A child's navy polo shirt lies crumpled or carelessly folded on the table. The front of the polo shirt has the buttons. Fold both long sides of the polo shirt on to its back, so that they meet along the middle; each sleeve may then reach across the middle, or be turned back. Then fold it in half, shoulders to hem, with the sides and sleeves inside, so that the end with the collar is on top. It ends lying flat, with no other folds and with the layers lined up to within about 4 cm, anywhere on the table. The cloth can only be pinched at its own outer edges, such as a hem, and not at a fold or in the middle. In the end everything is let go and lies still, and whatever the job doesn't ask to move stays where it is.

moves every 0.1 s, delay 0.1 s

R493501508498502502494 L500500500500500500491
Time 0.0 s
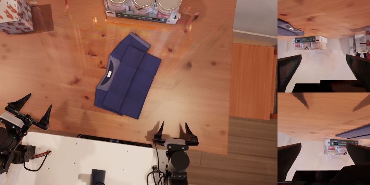C586 R537723236508552585400505507087 L408712259542537583412495546087

R486502517496503504494 L500500500500500500491
R485498523497506505500 L500500500500500500494
R486494526499507505500
R483495529499508506494
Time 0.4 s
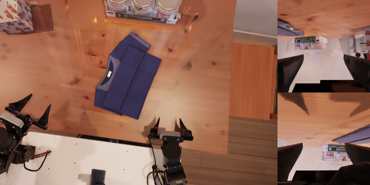C586 R532726241508560580400503508082 L408712259542537583412495546078

R480497531497509507494
R479497532497509508500
R478498531497509508493
R478500531496508507493
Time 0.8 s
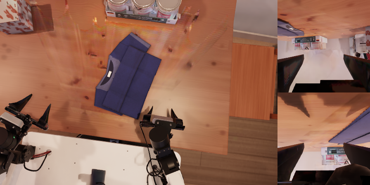C586 R524726251510565575401497516075 L408712259542537583412495546078

R479501530495508507500
R479502529494508507494 L510504501496497501500
R478503528494508506494 L521509502492495502500
R479505526493508506500 L522508505491491502500
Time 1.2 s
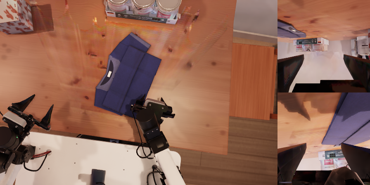C586 R515727263510572569404490524066 L412715259542541581412496548078

R479506526493508506493 L521505508491489501491
R479506527492507506494 L522504508491489501491
R478506525492506506500 L523505506491490501495
R478507525492507506494 L524506506491491501490
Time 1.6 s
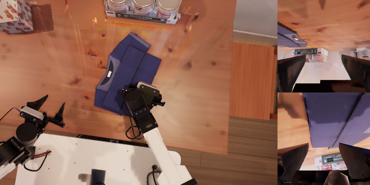C586 R506728275509577563407485533059 L421719260532555577408497540070

R477508525491507506494 L525508505491491501491
R478508524491507506500 L525508505491491501495
R478508524491507506493 L525508505490491501490
R477509524491507505493 L524510504489491502490
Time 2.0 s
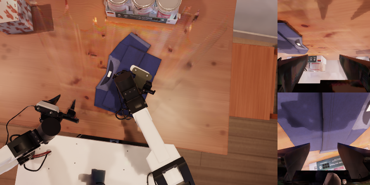C586 R497729286507583555411480542052 L431723261523565572405499531059

R478509523491506505500 L523511503489491502495
R479510522491506505494 L522512502489492503490
R479510523491507505494 L523512502489492504491
R479511523490507505500 L523512501489492504495
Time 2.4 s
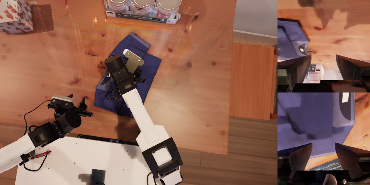C586 R488730297503588548416476549043 L441727263515575564402500522046

R479512522490507505494 L521514501488492504490
R480513521489507505494 L519516500488492504490
R483514518490506504500 L517515499488493504495
R492513506492504502500 L508510499493495503500
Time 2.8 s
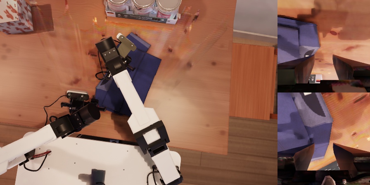C586 R478732308499592540422474557036 L450731264507584554401499513034

R497517502494503500500 L504513499496497502500
R496518506495503500500 L504516499498498502500
R495520507495503500500 L506517500
R499517501495502499500 L504510501
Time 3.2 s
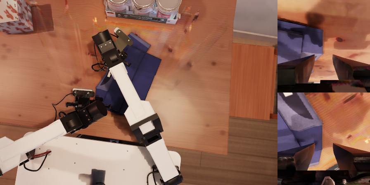C586 R474735312497593536425474561035 L453736263503587550400498509034

R503516497497501499500 L501509501
R503516497 L500509500
R502515499 L498512500
R502512500 L497512500
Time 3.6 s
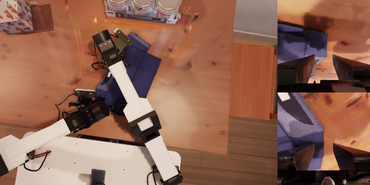C586 R474739312497594534425475562035 L454738264504587550400499509034

R503513499 L498511499
R503513499 L498511499
R503515498498501498500 L497510500
R503514497497501498500 L497507500
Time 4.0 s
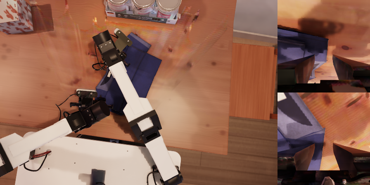C586 R474740313496593536426474562035 L454741264504586550400500509034

R504514496497501498500 L497505499
R504514496497501498500 L496505499
R504514496497501498500 L496505499
R504514496496501497500 L496505498499500503500
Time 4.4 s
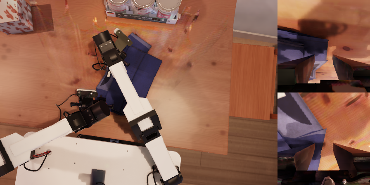C586 R474740313496593536426473561035 L455742264505586550400500509034

R504514495496501497500 L496505498499500503500
R504513495497501498500 L496504498
R503512496497501498500 L497504498
R503512496497500498500 L498504497
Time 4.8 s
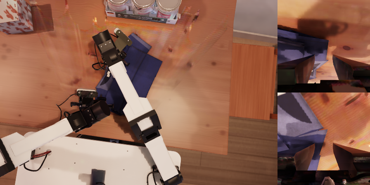C586 R474740314496593537426473562035 L455742264504586551400500509034

R503512496497500498500 L498503497
R503512496497500498500 L498503497
R503512495497500498500 L498503497
R503512495497500498500 L498503497
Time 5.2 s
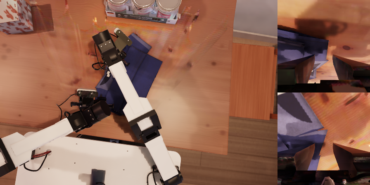C586 R474740314496593537426473562035 L455742264504586552400499509034

R503512496497500498500 L498503497
R503509495497500498489 L498502497498500501466
R503506495497500498489 L498501497498501501465
R502504496497500499493 L498502497498501501479
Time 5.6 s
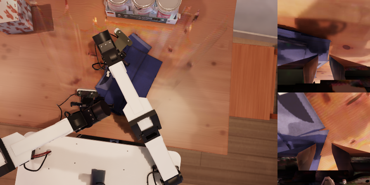C586 R474740313498593536426474562028 L454742264503586552400498509016

R500504497497500499475 L500501498498501500489
R500504498498500500476 L500501498498501500489
R501504497499500499487 L500501498498501500489
R501503497499500499487 L500501498
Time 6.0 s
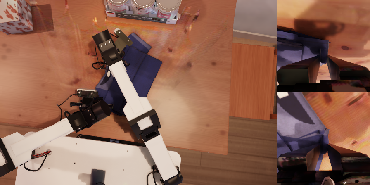C586 R474741313498594535426475563014 L454742264503586551400498509012

R501503498499500499487 L500501498
R501503498 L500501498
R501502498
R500502498
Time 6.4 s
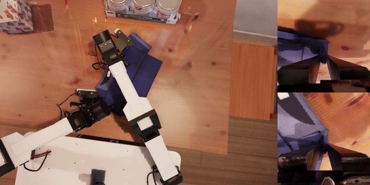C586 R474741313498594535426475563014 L454742264503586550400498509012

R500502499
R500502499
R501502499
R501502499
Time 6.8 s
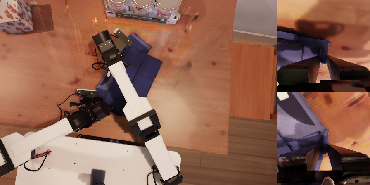C586 R474741313498594535426475563014 L454742264503586550400498509012

hold
R502491501502501508490 L498490503503503500490
R504480502504502516490 L495480507506506500490
R502472505507502521490 L493472512510507500490
R504464510509503523490 L495468518513507499490
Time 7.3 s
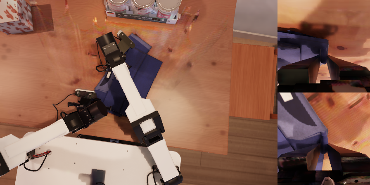C586 R476740310490593534429469564013 L452740263505587549401497515012

R500457515512504524490 L495464522514507499490
R499453515512504524490 L494461524515508500490
R497446518513506522490 L490452529516511503490
R498438520514507520490 L487445533516514506490
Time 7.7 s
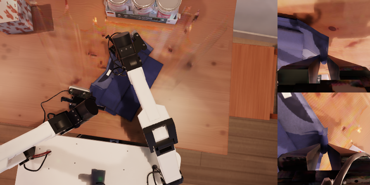C586 R478731312470585542445448565013 L449729267512582556404495527012

R498433521514508520490 L485439535515516508490
R499432521514509520490 L486438535514517509490
R499433520515509518490 L485439534514517509490
R500433519516509516490 L484439535514518509490
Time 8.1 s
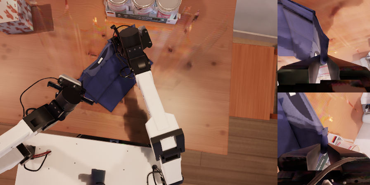C586 R478713318459571557465430563013 L444710278517576562413482546012

R499432518517509516490 L485439534514518509490
R500432518518510516490 L486439534514518509490
R501435517519512515490 L487443532514514508490
R501437515519513513490 L487446531514510508490
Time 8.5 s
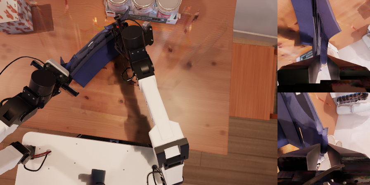C586 R478695324456554572486417554013 L438691289524571566428468561012

R500439513520513512490 L488449529514508508490
R500439512520514512490 L488450528515507508490
R500438511520514512490 L488449528516507508490
R500437510520514512490 L488448528516506507490
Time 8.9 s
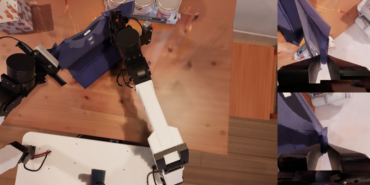C586 R477681329465535587505408539013 L434676299526566571440454565012

R500432509521514511490 L487445528517505507490
R501431509521514511490 L488444528518505508490
R501434507521514510490 L488443527519504508490
R501436506520514509490 L489443526520504508490
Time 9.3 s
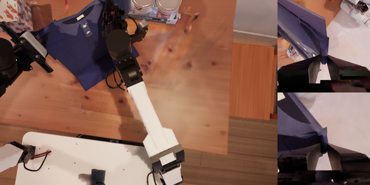C586 R476664333479513597520404517013 L430659309528556578451438562012

R501441504519511508490 L490447520518502507490
R502446501517508507490 L492452515517500505490
R503451500515506506490 L493456510515498504490
R502452498514505505490 L493457509515497504490
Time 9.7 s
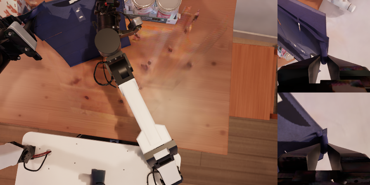C586 R475649337492494600529404497013 L429645315528546584461425554012

R501453497514504504490 L493458508515496503490
R501454497514504504490 L493458508515496503490
R502455496514504504490 L493457508515496503490
R502456496514504504490 L493456507515496503490
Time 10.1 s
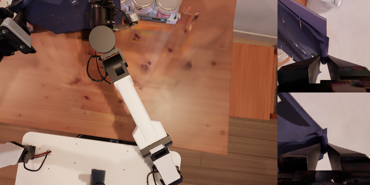C586 R474637339499481598533407483013 L428634318526537589466417544012

R501467495510502502490 L493468504511496501490
R501481494506500500490 L494480502507496500490
R501486495504500500490 L495485502505496499490
R502485494504499500490 L494485501506496498490
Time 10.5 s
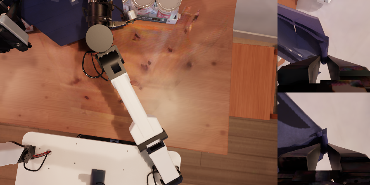C586 R474632339503474597534409475013 L428629319526532591468413539012

R507486480502497500490 L499487487507498498490
R512488466501494499490 L504489473507500498490
R514480465504495501490 L506488474507501498490
R513486466504495502490 L507494475506501499490
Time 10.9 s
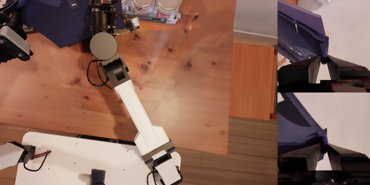C586 R476633333499478598532408479013 L429629313527530592469413537012

R512501467500494500490 L508503473505500499490
R510498473500495500490 L505500478505499499490
R510497474502496501490 L504501480505498498490
R510503475501498501490 L503506481504497497490
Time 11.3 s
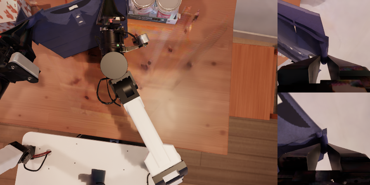C586 R480636322494481598532407484013 L433633303530528591472411537012

R509505477501498501490 L503507482504497497490
R507495484503499502490 L500498490504497497490
R506493486503499502490 L499496493504497497490
R506495486503499501490 L499498492504497497490
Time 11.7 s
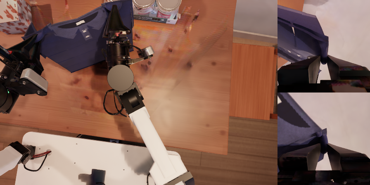C586 R483642316493484599532406487012 L436638297530529591473411537012

R506496487502499501490 L499499492504497497490
R506494488503499501490 L499496493504497496490
R505493490503499501490 L499494495504497496490
R504491491503498501490 L498494496503497496490
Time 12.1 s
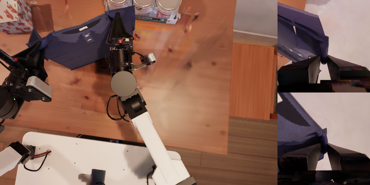C586 R484645312493486599531405489012 L437642293531528591473411537012

R504491491503498501490 L498494496503497497490
R503491490503499502490 L498495496503497497490
R503492491503499502490 L498495496504497496490
R504490493503499502490 L497492498504497496490
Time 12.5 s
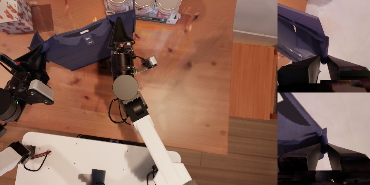C586 R485647310492487599530405491012 L438644291530528591473411537012

R503487495504499502490 L496489500504497496490
R503486496504500502490 L496488501503497496490
R502487496504499502490 L496489501503497497490
R502488496504500501490 L496489501503497497490
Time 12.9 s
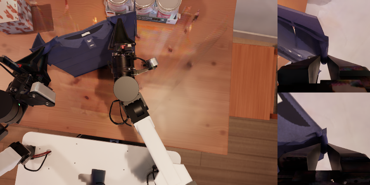C586 R485647310492487599531405491012 L438644291530528591473411536012

R502488497504500501490 L496489501503497497490
R502490497 L497490500503498497490
R501494498 L499494500502499498490
R500496499 L499497500
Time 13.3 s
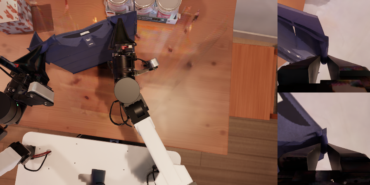C586 R486645309492485598532406488012 L437642291529525592470411534012

hold
hold
hold
hold
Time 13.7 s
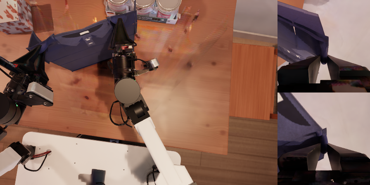C586 R486644309492484598531406488012 L437641291529525593470411533012

hold
hold
hold
hold
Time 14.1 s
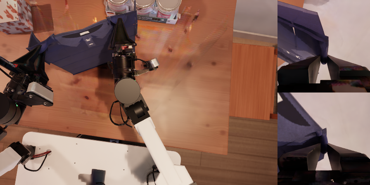C586 R486644309492484598532406487012 L437641291529525593470411533012

hold
hold
hold
hold
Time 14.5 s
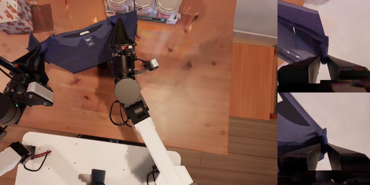C586 R486644309492484598532406487012 L437641291529525593470411533012

hold
hold
hold
hold
hold
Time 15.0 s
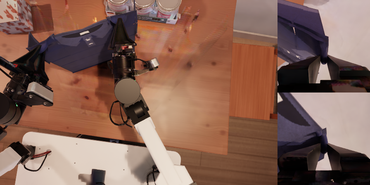C586 R486644309492484598532406487012 L437641291529525593470411533012

hold
hold
hold
hold
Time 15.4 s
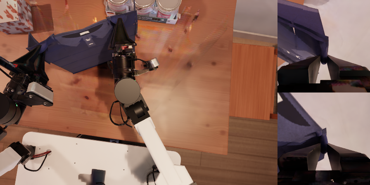C586 R486644309492484598532406487012 L437641291529525593470411533012

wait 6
R505506487497499499490 L505506487
R510512474494498498490 L510512475
R510511476494498498490 L509512477
R508518479494498498490 L506517481
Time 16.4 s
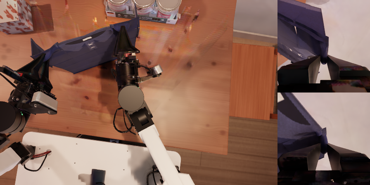C586 R488646303490487599530405491012 L440644285530525592470411533012

R508529478493498498490 L506523479
R507524482494499498490 L505519483
R506523484495498499490 L505521486499500499490
R507529482494498498490 L505526484
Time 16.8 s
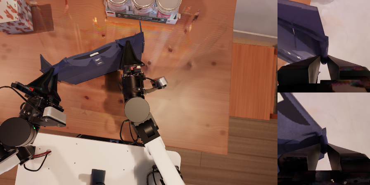C586 R491653295488494599527404498012 L442651278529525592470411534012

R505526485495498499490 L505524486498500500490
R507524483495498499490 L505522485
R509526479494498498490 L506524481499500499490
R508521482494499498490 L505520484
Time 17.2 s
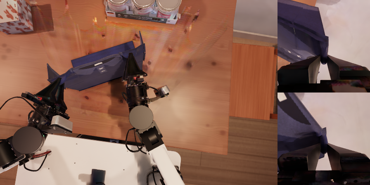C586 R493663289484501599524403505012 L444661271530526592470411535012

R508520479493499498490 L506517482
R510522474492498497490 L508518476502499499490
R509519477493498498490 L507516479
R509521477492498498490 L506516480
